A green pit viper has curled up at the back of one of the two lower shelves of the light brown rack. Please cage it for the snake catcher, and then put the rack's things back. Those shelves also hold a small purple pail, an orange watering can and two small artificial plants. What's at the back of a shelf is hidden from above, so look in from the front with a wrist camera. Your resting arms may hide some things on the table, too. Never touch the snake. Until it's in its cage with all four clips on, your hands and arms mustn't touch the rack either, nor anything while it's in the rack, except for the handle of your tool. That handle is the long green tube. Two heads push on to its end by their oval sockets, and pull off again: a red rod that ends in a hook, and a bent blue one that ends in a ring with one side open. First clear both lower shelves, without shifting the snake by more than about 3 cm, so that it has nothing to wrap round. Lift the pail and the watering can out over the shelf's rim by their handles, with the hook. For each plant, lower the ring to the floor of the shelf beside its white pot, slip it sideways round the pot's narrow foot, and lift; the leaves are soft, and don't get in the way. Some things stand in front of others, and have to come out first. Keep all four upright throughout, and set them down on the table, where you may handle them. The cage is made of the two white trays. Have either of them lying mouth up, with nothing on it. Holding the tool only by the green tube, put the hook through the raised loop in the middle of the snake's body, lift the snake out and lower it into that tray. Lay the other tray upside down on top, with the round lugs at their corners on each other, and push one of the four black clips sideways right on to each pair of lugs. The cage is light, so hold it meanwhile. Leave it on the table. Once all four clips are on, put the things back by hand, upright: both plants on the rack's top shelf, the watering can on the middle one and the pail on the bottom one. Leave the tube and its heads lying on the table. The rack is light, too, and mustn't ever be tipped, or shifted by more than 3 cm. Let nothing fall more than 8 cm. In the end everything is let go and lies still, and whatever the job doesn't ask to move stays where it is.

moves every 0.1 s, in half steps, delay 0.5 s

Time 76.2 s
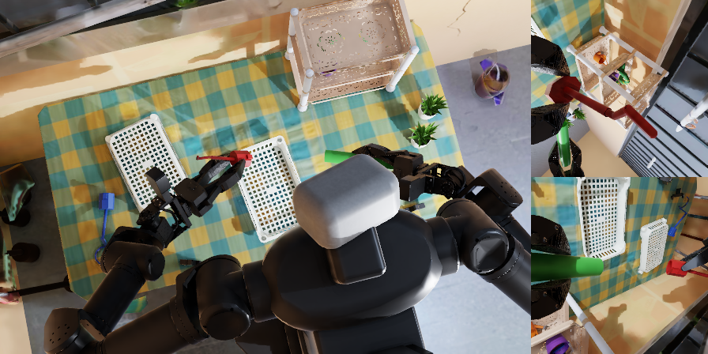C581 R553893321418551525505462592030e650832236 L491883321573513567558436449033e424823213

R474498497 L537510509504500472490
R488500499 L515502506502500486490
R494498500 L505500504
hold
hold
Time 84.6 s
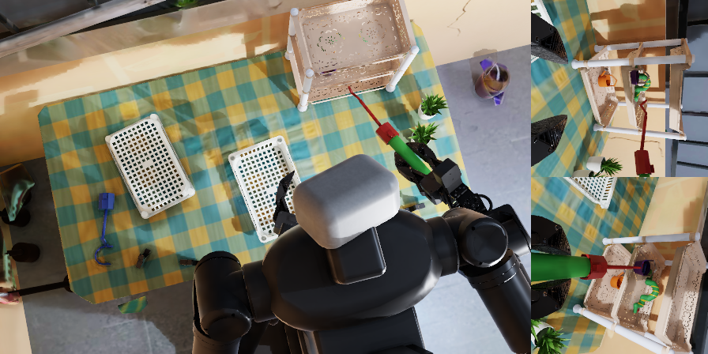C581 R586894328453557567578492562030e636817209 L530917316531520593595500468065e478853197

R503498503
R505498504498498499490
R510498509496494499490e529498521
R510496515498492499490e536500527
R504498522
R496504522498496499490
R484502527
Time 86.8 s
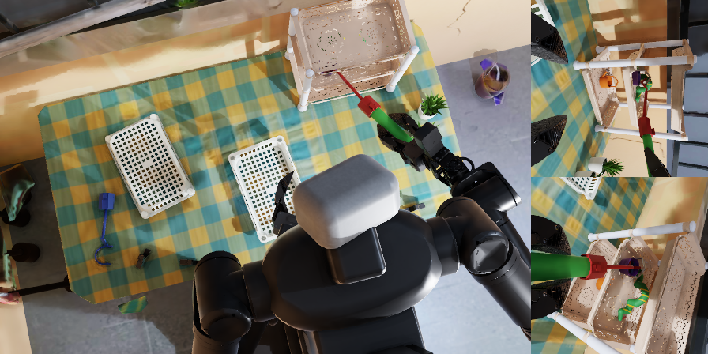C581 R575896347450559563575493566030e643837230 L530917316531521593595501469065e478853197

R499470502
R498470501
R500478500
R498482501
R500494500
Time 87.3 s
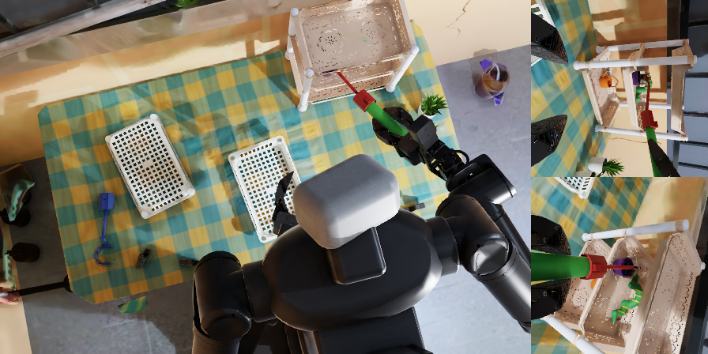C581 R573892349450559563575493566030e643840234 L530917316531521593595501469065e478853197

hold
hold
hold
hold
hold
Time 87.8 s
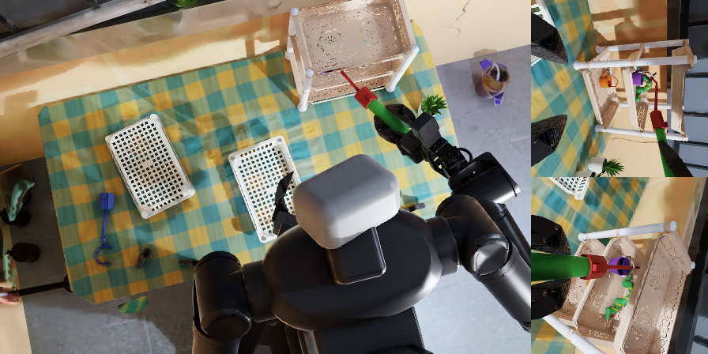C581 R573888349450559563575493566030e643839234 L530917316531521593595501469065e478853197

hold
R500494500
R501490498
R501476498499502502490
R503468497
R510470495502498501490
R517476490
R528492481498496499490
R533498480498492499490
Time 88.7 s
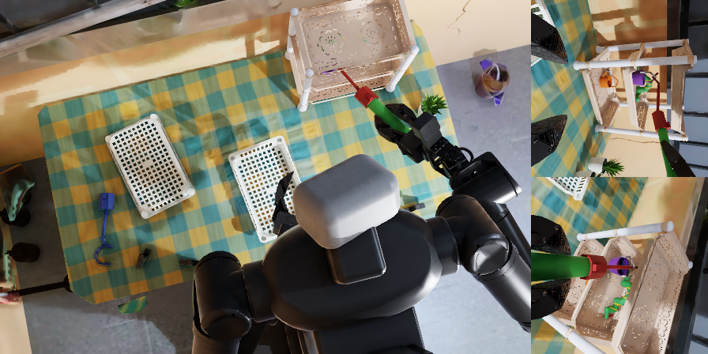C581 R573885349450560563576494565030e643839233 L530917316531521593595501469065e478853197

R539504480498492499490
R540508478499494498490
R540508478499494498490
R540508478498494499490
R541506481499494498490
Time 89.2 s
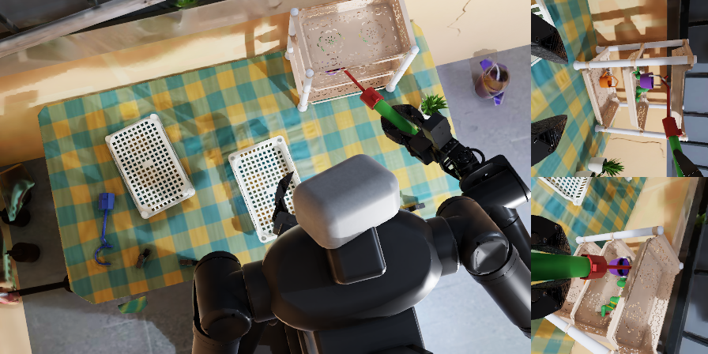C581 R577880346447558561573495569030e644835229 L530917316531521593595501469065e478853197

R540506478499494498490e509464482
R537506480498494499490
R538508478498494499490
R539506480499494498490
R540508478499494498490
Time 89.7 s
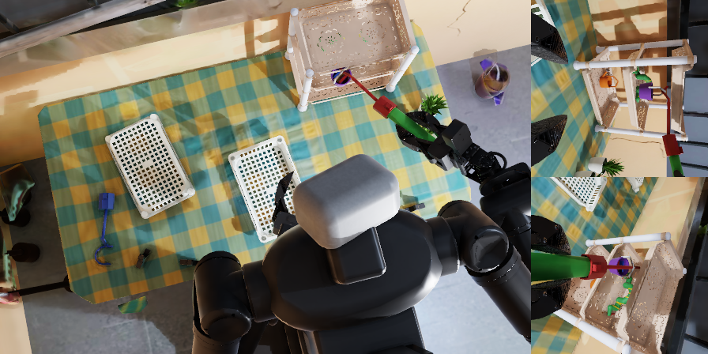C581 R586881341442558557567494574030e646826223 L530917316531521593595501469065e478853197

R532512476501494498490
R527520472498496499490
R503548459
R485570452
R467584441
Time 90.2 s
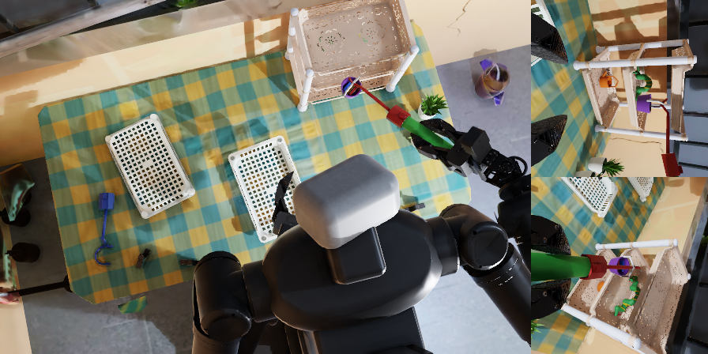C581 R594881336438558553562494578030e645820218 L530917316531521593595501469065e478853197

R463586439
R461588439
R461588439
R468584451498500501490
R474580461
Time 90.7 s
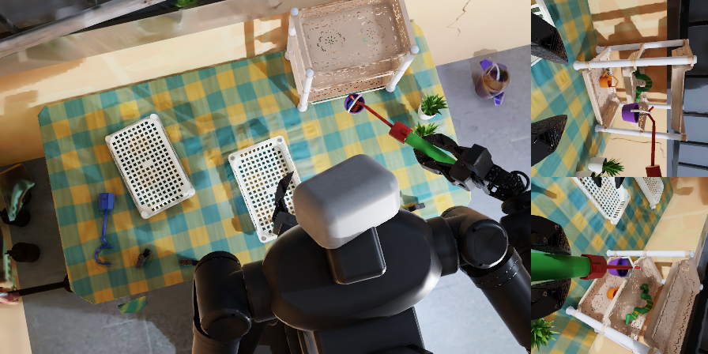C581 R594893327438559552560493579030e642818215 L530917316531521593595501469065e478853197

R485574479e503530520
R491570489e507532527
R495554494
R497542497
R498526499
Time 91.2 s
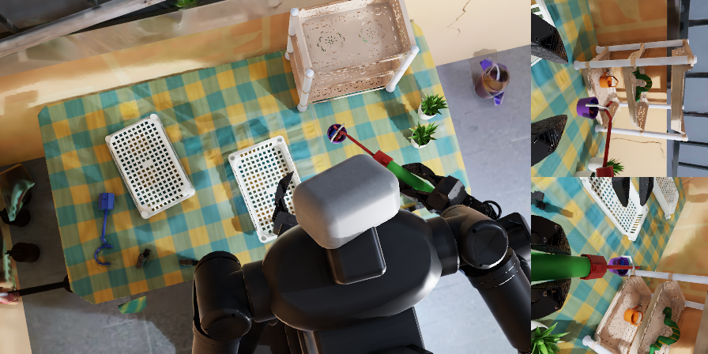C581 R586913314438559552560494580030e638823213 L530917316531521593595501469065e478853197

R498516499
R498508499
R500504500
hold
hold
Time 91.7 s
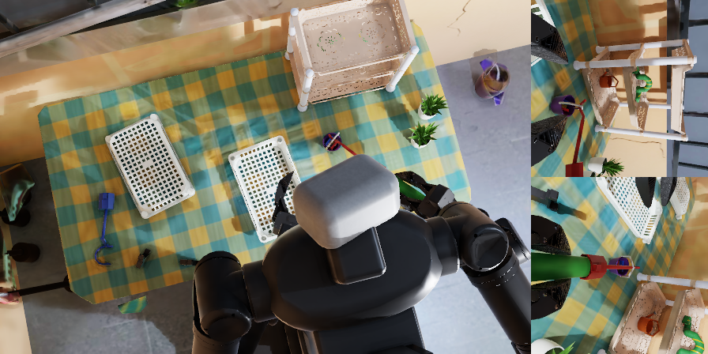C581 R585926313438559552561495579030e637829217 L530917316531521593595501469065e478853197

R501506498
R499510498
R499518498
R496524499502500501490
R504520493
R510514488
